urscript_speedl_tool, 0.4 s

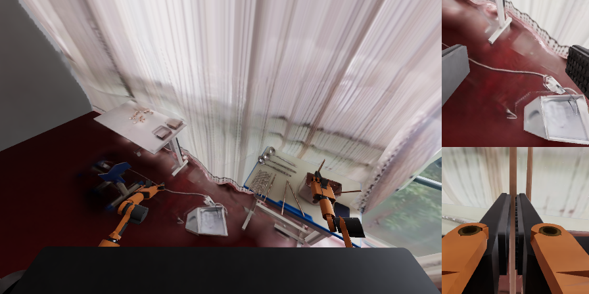R 536 704 491, 36 25 90, 93 1 -38, 3. L -398 813 499, -1 67 74, 100 0 2, 72. Base. Camera 883, 0 70 71, 100 1 0

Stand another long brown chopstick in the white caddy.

speedl(in_tool([-0.016, 0.002, 0.002, 0.00, 0.00, 0.00]), a=5) # right
rq_move(255) # right
speedl(in_tool([0.000, 0.000, 0.000, 0.00, 0.00, 0.00]), a=5) # left
rq_move(2) # left
set_base([0.000, 0.000, 0.000])
